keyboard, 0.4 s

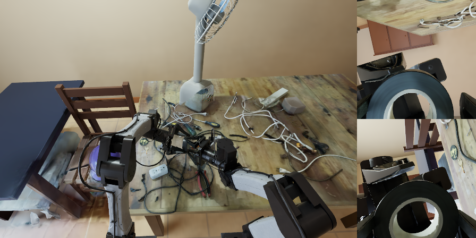R 27 634 455, -77 17 61, 6 98 -19, 71. L 14 639 467, 94 32 -16, 22 -16 96, 79. Camera 820, -2 72 70, 100 2 0

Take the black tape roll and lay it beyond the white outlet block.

R> f1 x6 L> x22
